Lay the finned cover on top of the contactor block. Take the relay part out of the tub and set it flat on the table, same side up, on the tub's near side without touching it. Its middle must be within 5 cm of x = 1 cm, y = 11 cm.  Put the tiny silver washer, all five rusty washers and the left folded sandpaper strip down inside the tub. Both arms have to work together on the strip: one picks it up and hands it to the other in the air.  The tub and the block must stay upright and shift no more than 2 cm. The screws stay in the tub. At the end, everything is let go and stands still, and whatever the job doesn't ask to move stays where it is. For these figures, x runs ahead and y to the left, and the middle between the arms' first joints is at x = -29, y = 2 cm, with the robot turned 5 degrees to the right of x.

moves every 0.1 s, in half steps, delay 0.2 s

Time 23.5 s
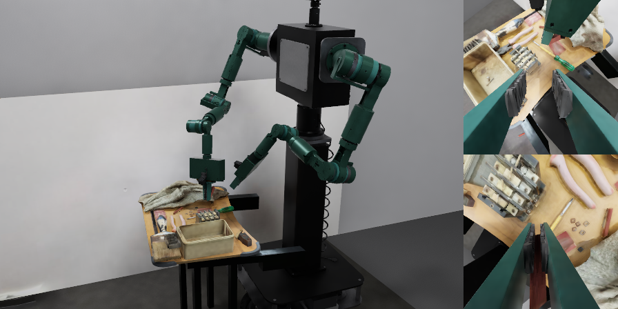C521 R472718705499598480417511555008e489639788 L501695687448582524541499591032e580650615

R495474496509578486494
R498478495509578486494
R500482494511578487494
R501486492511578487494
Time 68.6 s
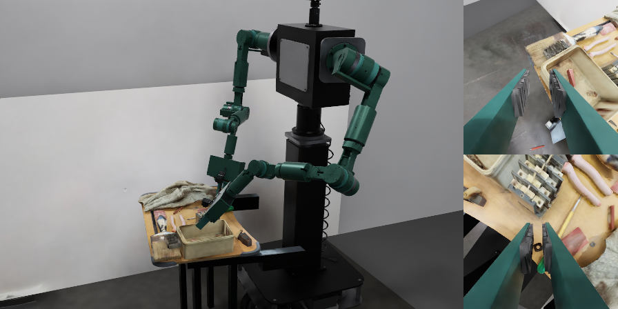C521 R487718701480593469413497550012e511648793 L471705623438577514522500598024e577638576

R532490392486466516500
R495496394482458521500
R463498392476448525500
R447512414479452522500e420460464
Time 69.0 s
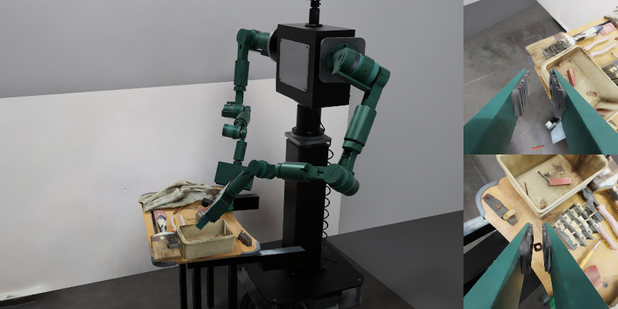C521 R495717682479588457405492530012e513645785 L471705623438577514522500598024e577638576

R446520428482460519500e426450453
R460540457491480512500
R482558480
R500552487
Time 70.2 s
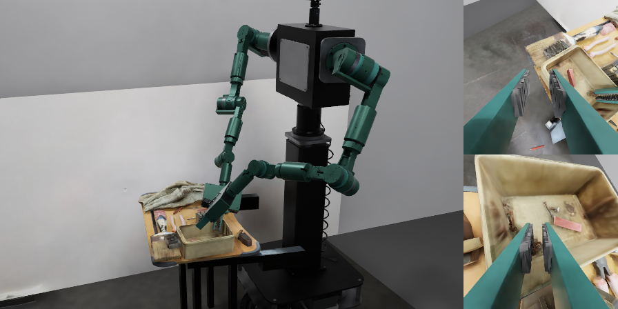C521 R484731660485576437403477495012e506629762 L471705623438577514522500598024e577638576

Re492500504
Re492500505
Re493502506
Re493502506
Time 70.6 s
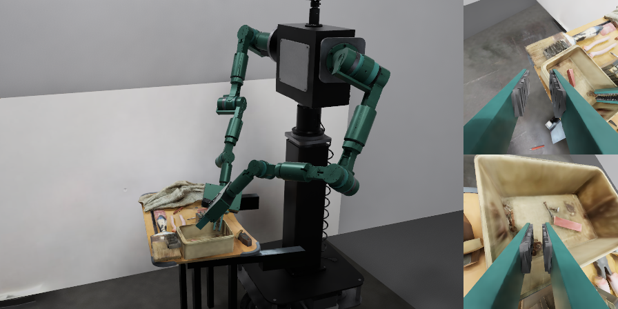C521 R484731660485576437403478495012e506629762 L471705623438577514522500598024e577638576

Re493502506
Re493502506
Re493502506
R502500501500500500514 L500500500494508511540
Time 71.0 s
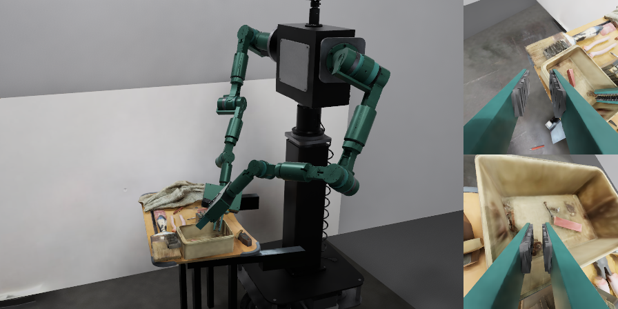C521 R484731660485576437403477495012e506629762 L471705623438577514522500598024e578638576

R502500501500500500505 L499500502487516523540
R500484504500504500500 L499502502472534545539
R499468508498506499500 L492498504464546561527
R493474512e492544561 L504506506475532540516
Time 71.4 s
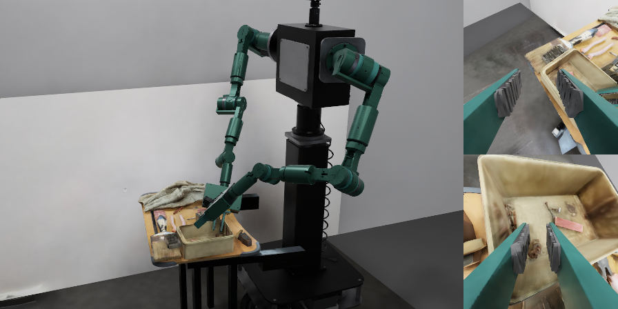C521 R485730659486576436402478496019e506630763 L470704624428568516531511594049e582640577

R495448537504510501500e519578599 L474516529473508522505
R498422552505516498500 L433514541465494525500
R501450532501510498500 L455508541478496518500e496540642
R494480538500536489500 L443520549481482506500e458518653
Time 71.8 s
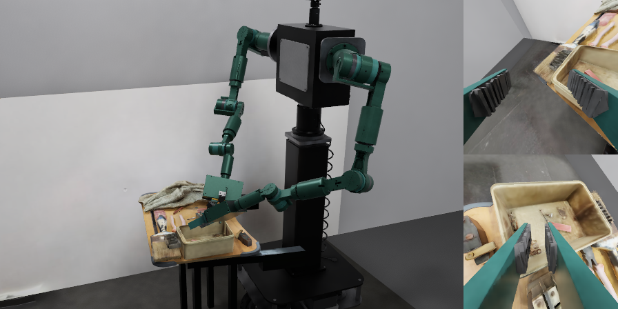C521 R484720662483576437402479502017e506638774 L464705625414549513538543582072e592647592

R485480558499568478500 L407524555473466503500
R481486574498580476500 L426514556445496499500
R479498580499584474500e578506503 L454494536419528493500
R478500581499584474500e553496494 L478502509411540486500
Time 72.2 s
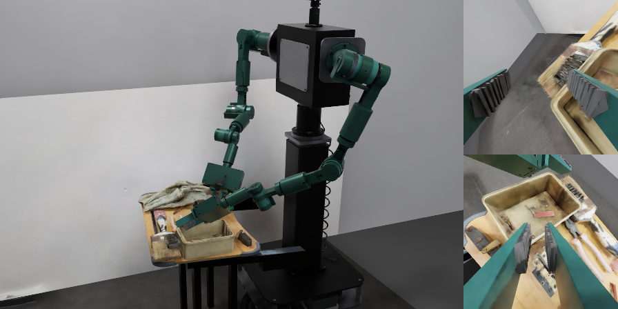C521 R480713672469578445408489537017e518644781 L450710636411546493527562574072e582651622

R472494579498582476500 L484502509408546483500
R475496578496584475500 L486500508410546484500
R477498579497586473500e512484473 L488500508408548485500
R476500574497584473500e485486473 L492502505408548483500
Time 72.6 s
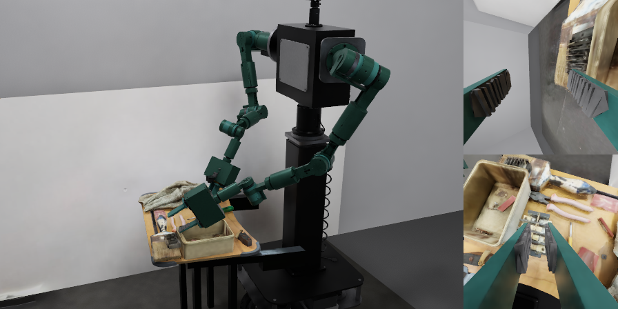C521 R474713690457585469447504585017e531643779 L445710637413548487548588508072e573649626

R472500571498584476500 L492502504408548483500
R473508571498584476500 L492500504410546484500e474490488
R475516567496584475500e455488477 L492500504408546483500e474488490
R474538569498586476500 L493500502408548483500
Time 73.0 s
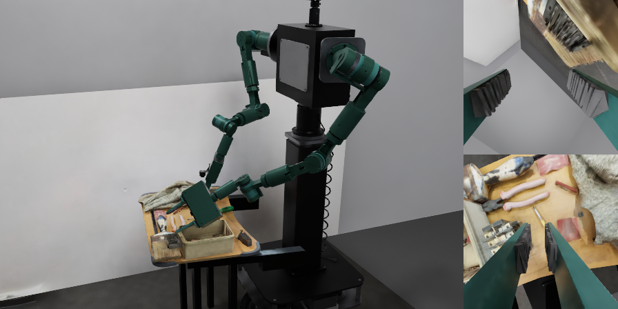C521 R468714708463593495511510599017e531640772 L444711639415550485547560435072e569647627

R472554569498584476500 L493502502408548483500
R480556552497572480500e428496499 L492502505423544484500
R483556539497560484500e421500511 L489500507436538483500
R486554525500530494500 L485508511499520463500
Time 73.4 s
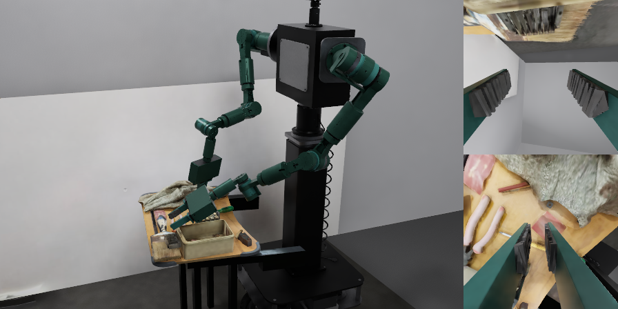C521 R464724723484598511568503573017e521637767 L442711640415550482519496402072e564645626

R489554511500506500500 L479514516555500444500
R495546502 L479514522558500443500e417456477
R496536500e460498511 L482516530545512442500e391432477
R494518500e467500515 L486520525527512461500e417444488
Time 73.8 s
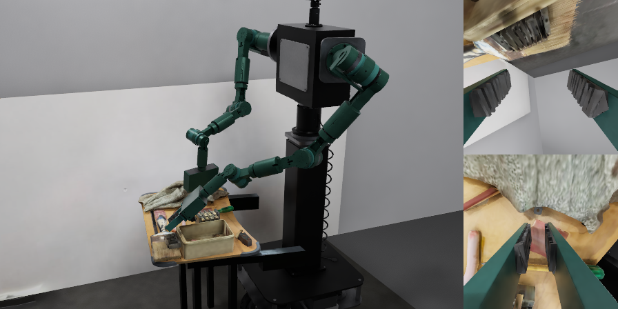C521 R462736728492599513581499559017e510637769 L440715640429570491504490401072e558642626

R493504502 L490520515514504484500e452464503
R496498499 L496512505
L502504501
hold
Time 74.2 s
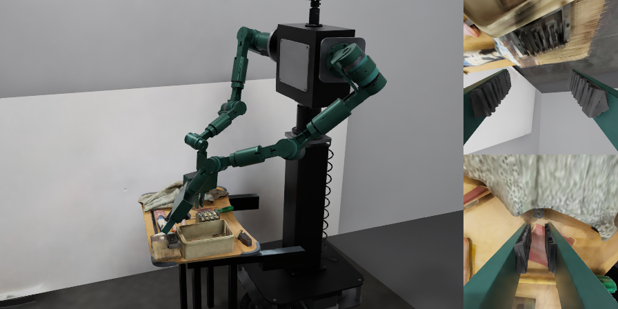C521 R462739728492599513581499559017e505637771 L438718643444583506498506400072e545633624

hold
hold
hold
hold
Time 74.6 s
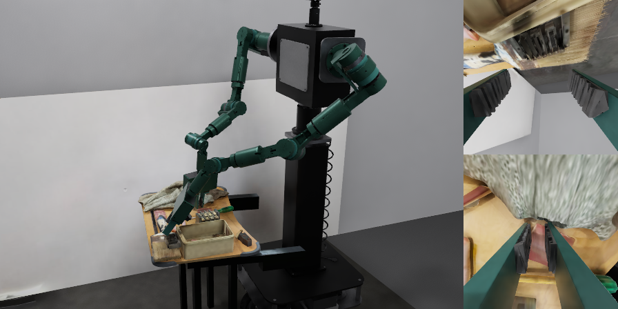C521 R462739728491599513581500559017e505637771 L438719643445583505499506400072e545633625

hold
R499502504
R499502504502498501500
R499502504
R497502503e483502511
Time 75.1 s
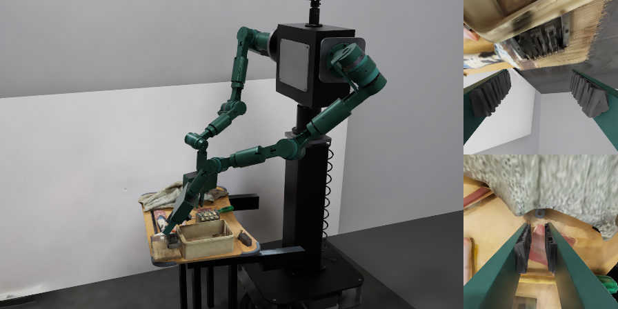C521 R461739728491599513581500559017e505637771 L438719643445583505499506400072e545633625

R497502503502498501500e482502515
R496502505502496501500
R497502503
R499504504500498500500
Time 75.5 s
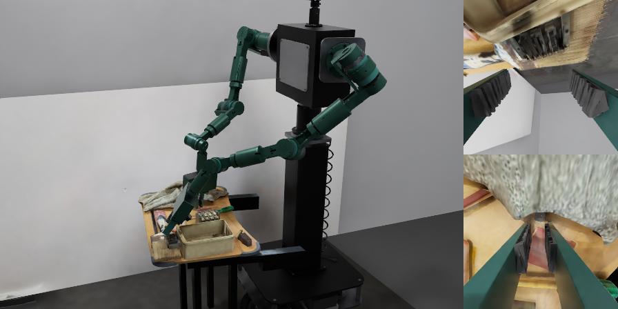C521 R461740729490599514580500560017e503637772 L438719643445583505499506400072e545633625

R499502504
R499502504
R498502506e487502512
R498502506e484502513
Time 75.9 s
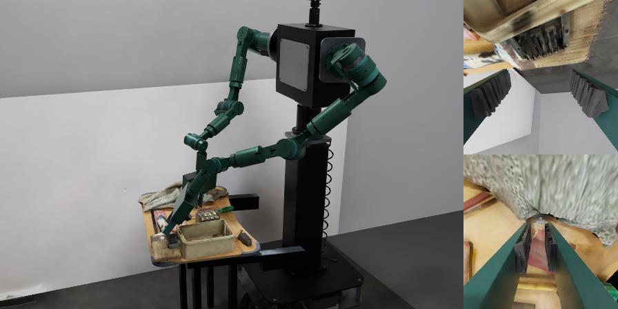C521 R460740730490599514580500560017e502637773 L438719643445583505499506400072e545633625

R495502507
R497502503
R499502504
R499500504
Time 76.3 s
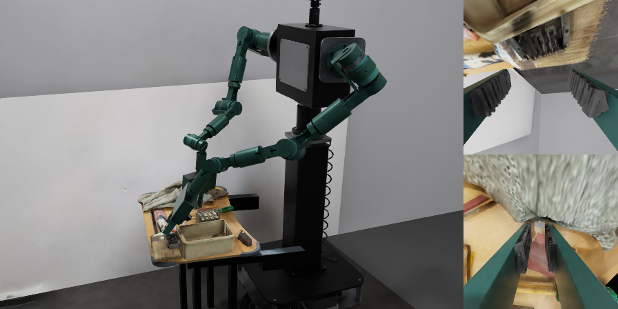C521 R460741731490599514579500561017e500638775 L438719643445583505499506400072e545633625

R499502502
R500504500
Re487498506
R500504500e485498507
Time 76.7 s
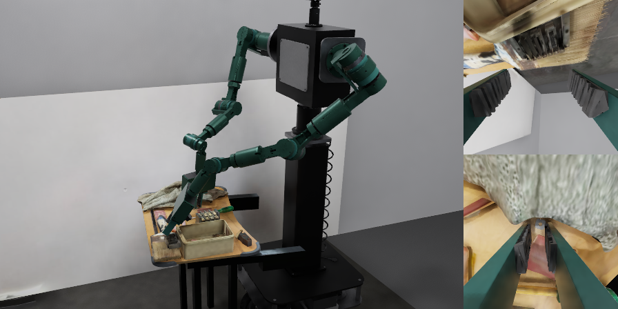C521 R459740731490599514579500561017e500638775 L438719643445583505499506400072e545633625

R497504501
hold
hold
hold
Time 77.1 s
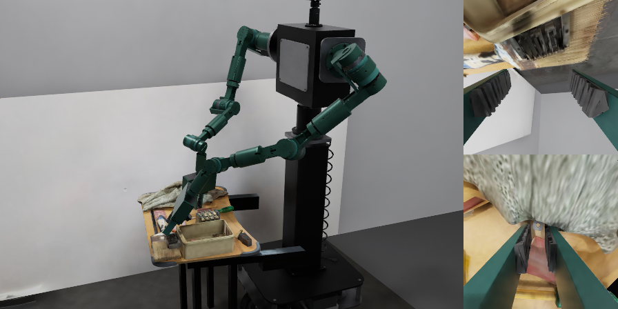C521 R460742731490599514579499561017e498637776 L438719643445583505499506400072e545633625

hold
R499500502
R497502501
hold
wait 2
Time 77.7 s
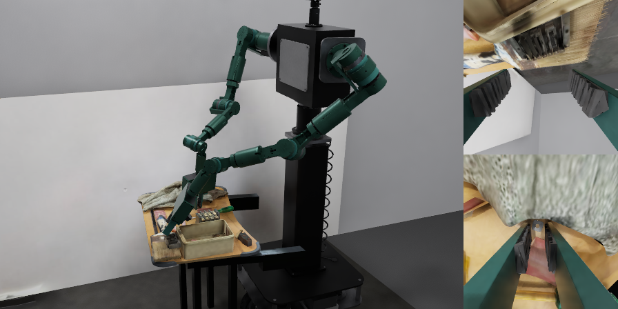C521 R459742732490599514579499561017e498637776 L438719643445583505499506400072e545633625

hold
R500500500
R500502500
hold
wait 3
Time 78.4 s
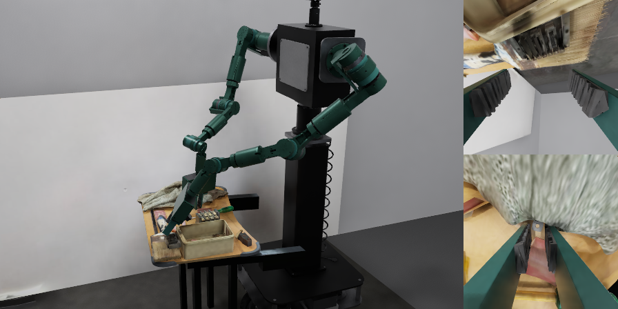C521 R459742732490599514579499561017e498637776 L438719643445583505499506400072e545633625

R500500500499500502492
R500500500499500502492
hold
hold
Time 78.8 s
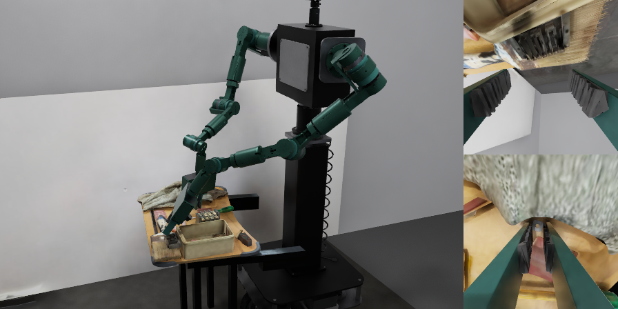C521 R459742731490599513579500561014e498637776 L438719643445583505499506400072e545633625

hold
R500500500500500500505
hold
hold
hold
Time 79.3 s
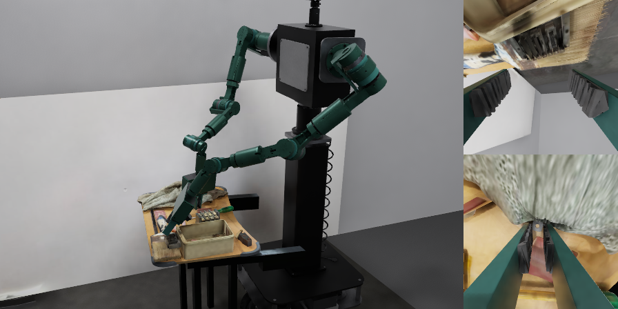C521 R459742731490599513579500561014e498637776 L438719643445583505499506400072e545633625

R505486493
R509472486500498500500
R518444479502476507500
R525422473501456513500
R537438469502438518500
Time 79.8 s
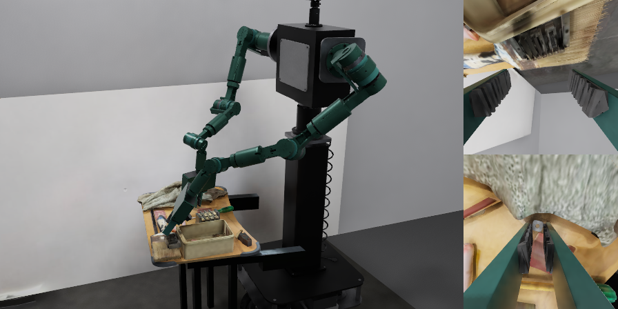C521 R459737730487598513577501564014e500639777 L438719643445583505499506400072e545633625

R543458465502426522500
R548470462502422522500e512522549
R550472459502420524500e499516549
R548476456502418524500
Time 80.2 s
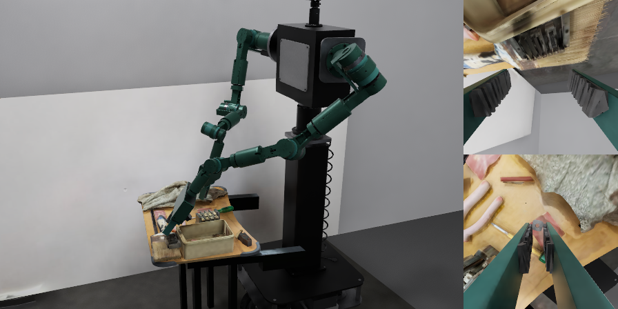C521 R467725722469595504538509592014e507644786 L438719643445583505499506400072e545633625

R548478452502418524500
R551478438502420524500
R556480425502420524500
R558484408502420524500
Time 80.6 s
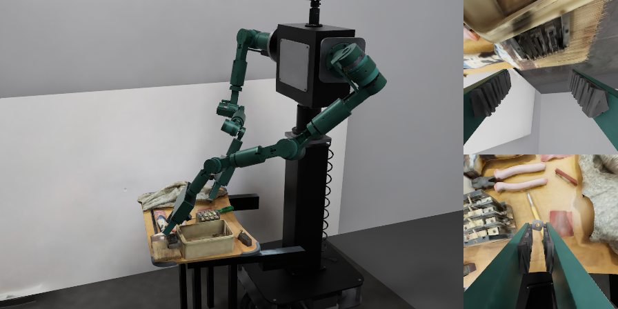C521 R478720712457589482477508597014e505647794 L438719643445583505499506400072e545633625

R557488399502420524500
R552488396500420523500
R547488396500420523500e472476462
R514494394500422523500e456462452
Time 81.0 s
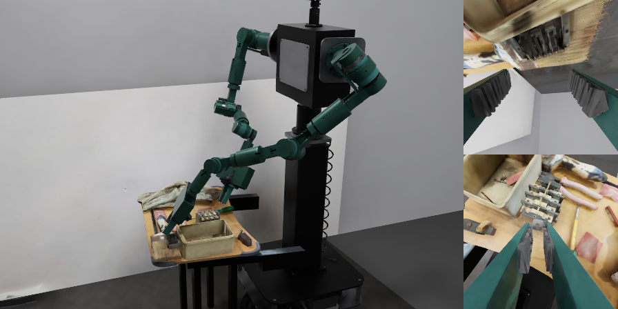C521 R490717692460581458425497566014e500644790 L438719643445583505499506400072e545633625

R483498391501426522500
R451506403501436520500
R437512412500446517500
R456536445499472508500
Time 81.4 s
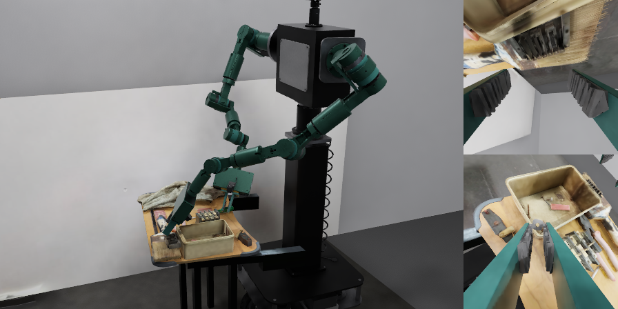C521 R491718671477577440403482514014e492635779 L438719643445583505499506400072e545633625

R481556470
R500558487
R510526485
R502526494e566532499
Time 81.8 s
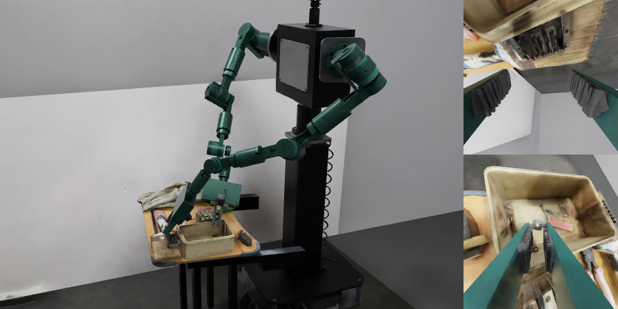C521 R483727661485576437403475494013e493625765 L438719643445583505499506400072e545633625

R499522502500504496500e541530509
R486518510e521518508
R492512510500506496500
hold
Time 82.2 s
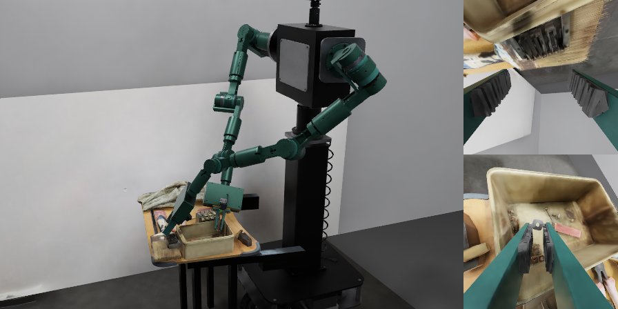C521 R485730659485575436403476494013e504628762 L438719643445583505499506400072e545633625

Re492496499
Re490494498
hold
hold
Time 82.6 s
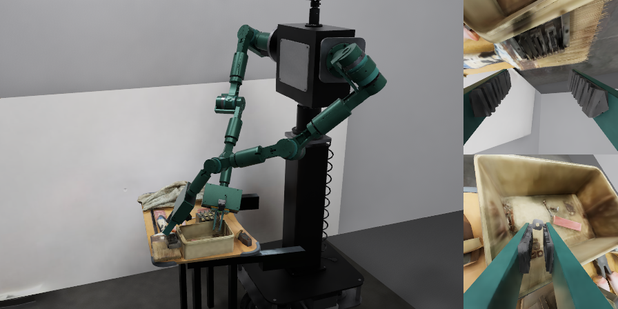C521 R484731660485576436403477496013e505629762 L438719643445583505499506400072e545633625

hold
hold
R500500500500500500514 L504512501497500497493
R500500500500500500505 L509522505491498495493
